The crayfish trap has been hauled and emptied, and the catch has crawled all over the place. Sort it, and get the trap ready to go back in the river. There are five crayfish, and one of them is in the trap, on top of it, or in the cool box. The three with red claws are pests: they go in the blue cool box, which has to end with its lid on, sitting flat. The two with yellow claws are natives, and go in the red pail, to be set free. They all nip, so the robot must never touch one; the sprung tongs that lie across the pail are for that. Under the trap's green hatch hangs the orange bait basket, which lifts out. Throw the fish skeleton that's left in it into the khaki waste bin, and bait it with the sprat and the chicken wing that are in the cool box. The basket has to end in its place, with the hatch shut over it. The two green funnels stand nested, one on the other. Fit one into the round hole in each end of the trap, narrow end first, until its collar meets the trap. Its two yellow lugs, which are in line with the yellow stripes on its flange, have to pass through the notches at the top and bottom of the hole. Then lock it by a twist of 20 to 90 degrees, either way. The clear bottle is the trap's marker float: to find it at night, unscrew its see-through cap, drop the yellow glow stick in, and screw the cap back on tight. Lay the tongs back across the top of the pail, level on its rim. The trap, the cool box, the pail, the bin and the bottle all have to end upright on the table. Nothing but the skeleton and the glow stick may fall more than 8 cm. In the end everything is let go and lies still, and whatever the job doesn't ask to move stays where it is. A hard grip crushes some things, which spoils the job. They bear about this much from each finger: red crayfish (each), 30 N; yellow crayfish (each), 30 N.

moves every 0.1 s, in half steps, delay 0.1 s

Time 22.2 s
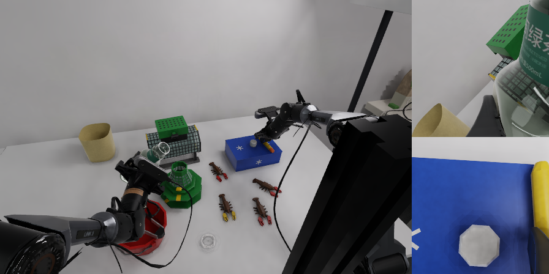C537 R556644435483586548593499536014 L454614373497509600574567496060

R492404492496504507500 L536470487505516466490
R483370492499510514500 L545462483507522459490
R464356480497522530500 L544464479505522458490
R447360462492532543500 L542468478502522462490
R432366444486534552500 L533478483500518471490
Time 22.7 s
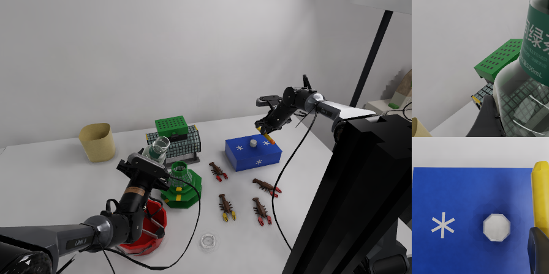C537 R553629430478588542595509530014 L460608371509504600587549491060

R424366434482534555500 L526484485499514477490
R421362423479530557500 L516492491499508487490
R421358415475528558500 L508496493499504494490
R417360410475526558500 L503498497
R416364410473526558500 L503500497
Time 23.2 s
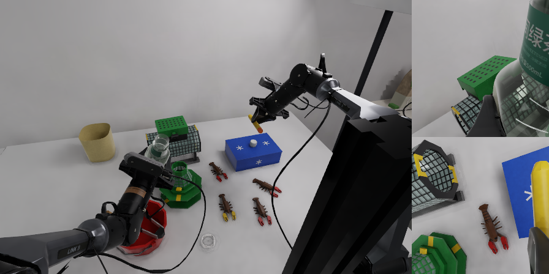C537 R538607414456583534589545504014 L464606369515502599591538485060

R411374411471526557500
R411380413469526557500 L502498498
R413384413468524554500
R417386410466522554500
R427388406462520553500
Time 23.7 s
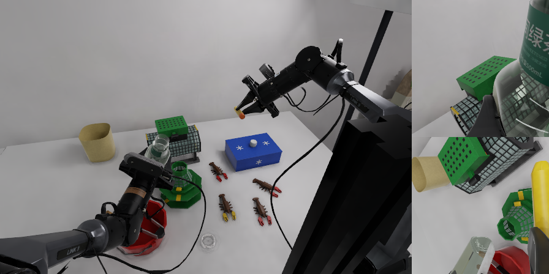C537 R521587396434570526566571475014 L464605368516502599591538485060

R432388401458518550500
R437394398454514549500
R441400395451512546500
R435416397447504544500
R425432402446500541500
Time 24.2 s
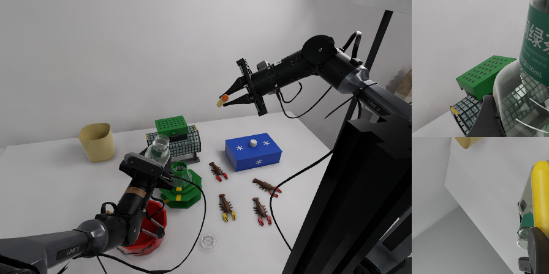C537 R507569376417553514538574445014 L464606368516502599591538485060

R407462412445494537500
R395484419444492533500
R397498430445492527500
R400512441446494521500
R421514458456496515500
